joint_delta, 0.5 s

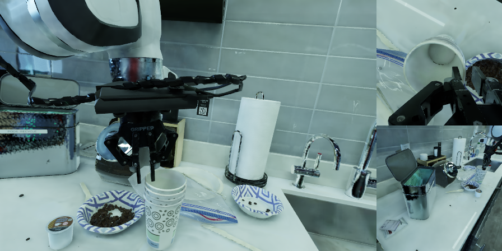R joints -2 -4 -2 -135 -7 138 -50, 520 -52 161, 11 -8 -99, -75 64 -13, 23. Camera 267 -289 341, 84 50 -20, 53 -84 11

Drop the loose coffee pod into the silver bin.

R522416561441538426842531
